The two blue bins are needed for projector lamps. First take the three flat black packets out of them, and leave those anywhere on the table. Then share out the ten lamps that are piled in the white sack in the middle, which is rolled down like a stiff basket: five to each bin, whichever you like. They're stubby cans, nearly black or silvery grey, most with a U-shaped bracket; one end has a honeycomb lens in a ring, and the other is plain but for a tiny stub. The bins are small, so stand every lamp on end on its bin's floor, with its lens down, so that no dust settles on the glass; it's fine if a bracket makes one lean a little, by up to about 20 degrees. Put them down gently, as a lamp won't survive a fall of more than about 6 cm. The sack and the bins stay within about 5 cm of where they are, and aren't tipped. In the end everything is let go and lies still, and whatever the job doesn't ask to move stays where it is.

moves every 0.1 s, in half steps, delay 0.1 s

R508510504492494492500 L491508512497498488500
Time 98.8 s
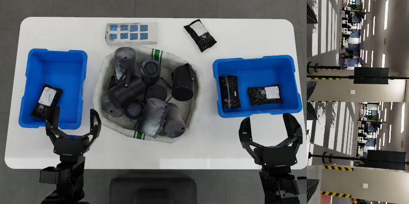C580 R576638272488499599599492512094e575630128 L449647276505482598600498495095e447639136

R515522511485488483500 L481514523493498474500
R529530517479480471500e619478522 L472520539492498460500e467514526
R537536522474474465500e642468535 L468526548488496449500e458518536
R543546524468472460500 L467532554487498445500
R543546524468472460500 L467528554489498443500
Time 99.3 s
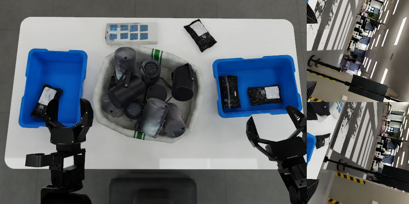C580 R581647276474522594592476531094e594626133 L441653284497490599593463500095e444642140

R543542526470472460500 L460526550489492445500e478516543
R545542526470472458500 L458526548489490445500e468514542
R545542526470472458500 L468520532491486447500
R545544528468472460500 L467514518491478447500
R543546526468470460500 L465510510493474448500e519508519
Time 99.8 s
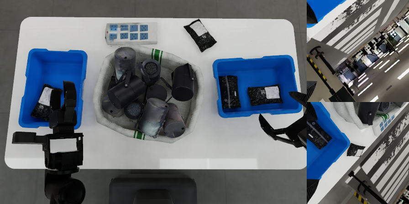C580 R592661282466563570563460566094e621612155 L431661295483508598557419516095e443646150

R545546526468470460500 L463506510492472450500e507508524
R545548524468472460500 L471506511492474450500
R545548524468472460500 L471504511495474448500
R545546524470474462500 L465506510493472448500e500508536
R543542524472474463500 L465506512492474450500e490510544
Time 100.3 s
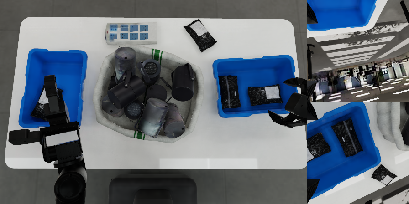C580 R602672287477588542531466589094e632598180 L422665296468527591511406532095e448647156

R537542526470472462500 L471504515494476450500
R535542530470472464500 L469504511492474450500
R536542532470474464500 L466512500486470451500e493506558
R539542530470474464500 L468518492482470453500e487504559
R529534523477480471500 L475524489480470455500
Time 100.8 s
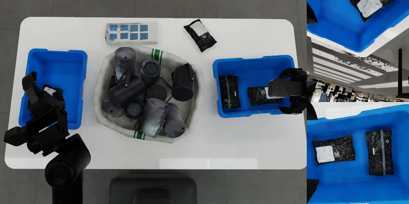C580 R614685293506599509495492600094e624606201 L413671296465557575454420539095e447649170

R525524517483486477500 L473528485478470457500
R513512511490492490500 L471532481478470457500e485496569
R504502506 L469532480476468457500e470492573
R502500502 L467532480476468457500
R498500500 L467530484476470457500
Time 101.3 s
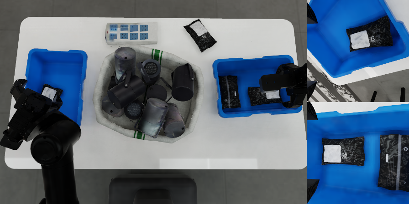C580 R617688295516599502488500599094e618608210 L407680290476582552420452537095e444648185

L467532480476470457500e451478570
L467530482478470459500e437474563
L476516491487482477500
L488506499494492492500
Le466492502
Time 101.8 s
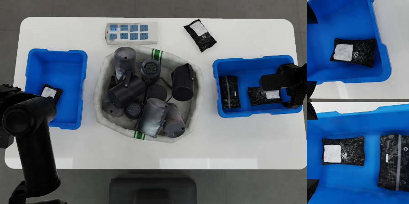C580 R617688295516599502488500599094e618608210 L402687286494594534404486523095e435644199

hold
hold
hold
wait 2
R502528502500500500487 L498526500500502500487
R502558502500500500487 L496554500500502500487
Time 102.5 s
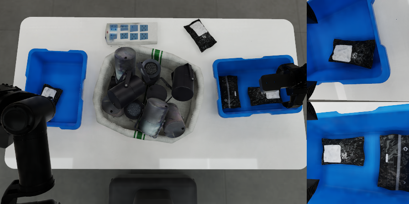C580 R617690296515599503488499599093e616609211 L401688287494594534404486523093e431643199

R502592500498500500490 L496588496498504500489
R504610500498500500495 L492608496498504500494e503506482
R504590498 L496590492e491504486
R508562496 L492564490
R506540500 L500542496
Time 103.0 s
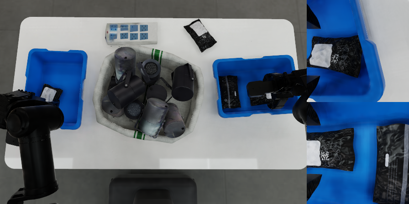C580 R617712296515599502487500599082e608616216 L399709287495594534404486525081e433644196

R504532498 L502534494
R502526500 L502530496e484498495
R504526500 L502530496e480498495
R502516500 L496516496
R504504498 L500506496
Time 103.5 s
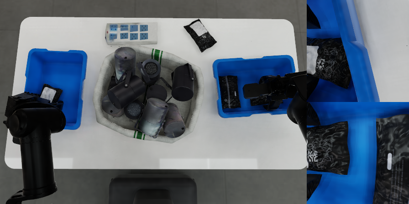C580 R617718296515599502488500599082e604617219 L400716287495594534404486525081e432644196

hold
hold
R502502500500500500460 L498502498500502500460
R502502500500500500460 L498502498500502500460
R502500500500500500460 L500502498500500500460
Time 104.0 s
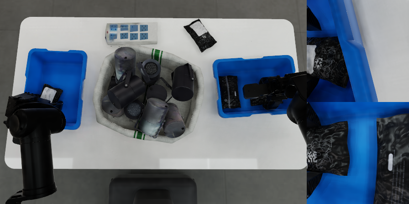C580 R617718296515599502488500599070e603617219 L399716287495594533404486525068e431644196

R502500496500500500460 L502502498500500500460
R504500496500502500460 L502502498500500500460e478496497
R502502496500502500460 L502502498500500500460e474494497
R502484498 L502486498498502500460
R500466498 L502468498
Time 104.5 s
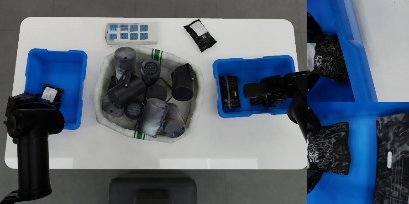C580 R617717296515599502488500599065e606616217 L400716286496594533404487525059e428644194

R502434500 L500436504
R500410502 L498416506504502502490
R501400478 L508394500520506503490
R500398450 L516382491532510504490
R505438406 L544412456528520503490
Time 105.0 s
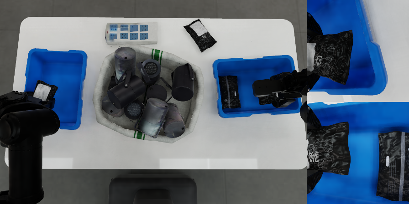C580 R618698292515599501489500599065e616611208 L401697286496591540405484526059e424643189

R502476380 L567442433524530505490
R503500362 L586484414510536504490e512506372
R503498364 L593504408502538506490
R502530380 L599514409500538506490
R503564396 L601514409498538506490
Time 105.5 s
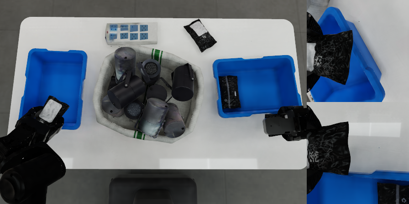C580 R619693262515599503489498599065e632597186 L418687268504585552416475549059e425645161

R502594428 L599516407498538506490
R504604460 L599518409498540506490
R501584486 L582556422480536501490e466474468
R502556492 L565590439466530500490e461496524
R504536502 L540598468472520501490
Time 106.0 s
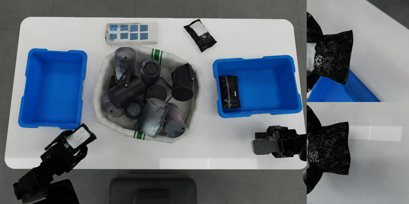C580 R619714250515599502488500599065e631602182 L439696246515590540437477574059e423638143

R502530502 L527592485480512499490
R500516502 L512568493490506500490
R500504502 L508546498
R502498504 L508532498
L506528498
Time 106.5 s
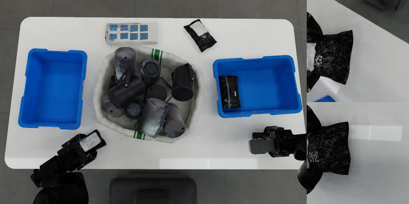C580 R620718249515599502488500599065e629606182 L443715243517595528443486581059e422640148

L506514502
L506504500
L506502500
L506502500
L506500500
L506500498
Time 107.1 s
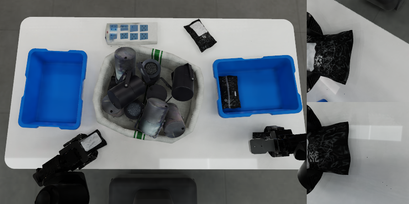C580 R620718250515599502488500599065e629606182 L443717243517594528443486581059e423641148

L504500498
hold
hold
hold
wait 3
R500502500500500500530 L500502500500500500535
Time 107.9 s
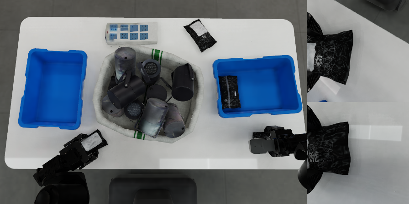C580 R620718250515599502488500599065e629606182 L443717243517594528443486581059e422641148

R500502500500500500530 L500502500500500500535
R498484500500500500527 L500486500500500500531
R498466500500500500514 L498472500500500500516
R498438504500494500500 L498452504502500500505
R492420508500490500500 L498442506
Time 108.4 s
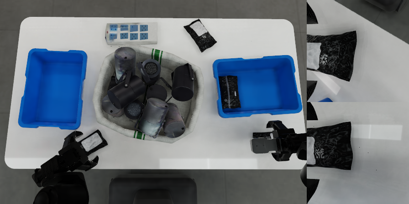C580 R619711251515599502487499599095e631601182 L443712243518594528443487581094e420640149

R477402529500472500500 L495422524512508503500
R464394542500458502500 L492406542520514505500
R461390556504454502500 L485402551524518509500
R461390558504452500500 L485404559526520509500
R457432560504448500500 L481414571530522509500
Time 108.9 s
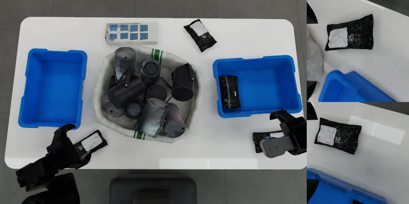C580 R612688259512599507457499590095e634590185 L442693251517591538453474584094e414637150

R457472566504446502500 L478426581535526512500
R453516564502446504500 L474434585537528514500
R455534568502446502500 L472438583537528514500
R453542564500446502500 L470436575533524512500e473484513
R453540566502448504500 L473432567529520511500e475488519
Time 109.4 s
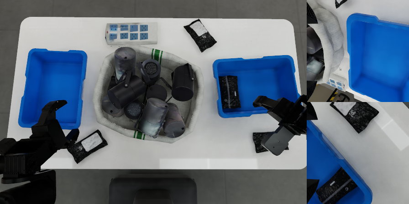C580 R600686275505599514418497556095e628602195 L438674271522577560478444580094e404632153

R455532566502446502500 L477442555524516509500
R455524564502446502500 L482456543518512507500
R455514564502450502500 L487476523508504504500
R457512558500452502500 L492492508
R468508544500462502500 L496498502
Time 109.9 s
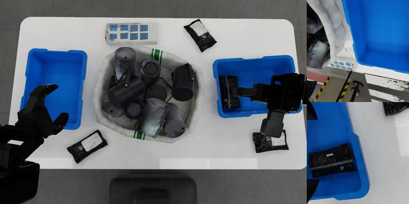C580 R588694292495599516401493509095e614608215 L435664281525569568490432572094e400630157

R478504531500476500500
R491504514500488498500
R496504502
R500504496
hold
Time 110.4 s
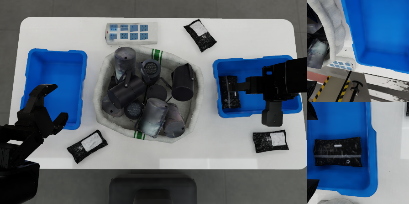C580 R584694298492598516400493494095e608606224 L435664281525569568490432572094e400630157

hold
R500524500498500500487
R498548502498500500487
R496568502498500500489
R496578502498500500495
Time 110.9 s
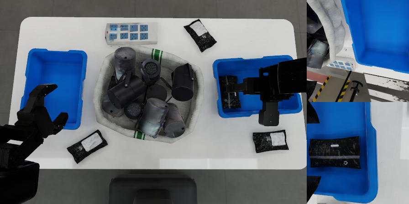C580 R584701298492598515400493494085e605607226 L434664281525569568490432572094e400630157

R498564498
R498544496
R502532498
R500528498
R500526498
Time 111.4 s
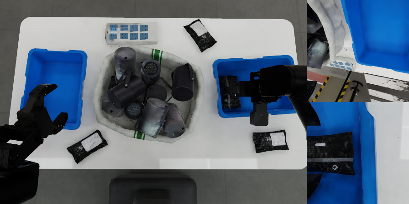C580 R583714299492599515400493494082e599611228 L434663281525569568490432572094e400630157

R498524498
R500516498
R502508498
hold
hold
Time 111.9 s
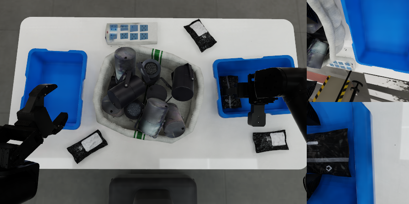C580 R583717298492599514400493494082e597612229 L434663281525569568490432572094e400630157

hold
hold
R500502500500500500460 L520504497502498500500
R500502500500500500460 L540508494502494502500
R500500500500500500460 L575514490500490502500
R496500494500500500460 L595516489500488502500
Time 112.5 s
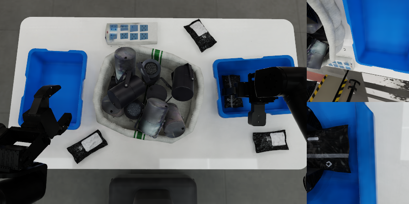C580 R583717299492599515400493494060e597611229 L439665281518569570488431571094e405634158

R502498494500500500460 L611518485502488500500
R500500496500500502460 L611520483502488500500
R502482498500500500460 L611522483500490500500
R502464498 L605524485500488502500
R502430502 L587520486500490500500e588528506
